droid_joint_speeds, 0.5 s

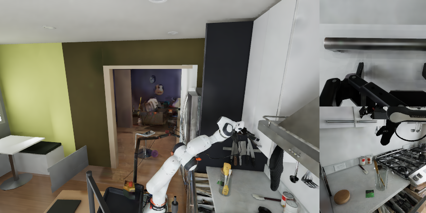R joints 141 -30 -104 -68 -75 130 49, 810 114 567, 89 -14 -43, 15 99 -1, 90. Camera 20 -1106 1117, -2 97 -22, 100 2 0

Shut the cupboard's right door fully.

[0.20, -0.10, -0.08, 0.19, -0.08, -0.09, -0.03, 0.01]
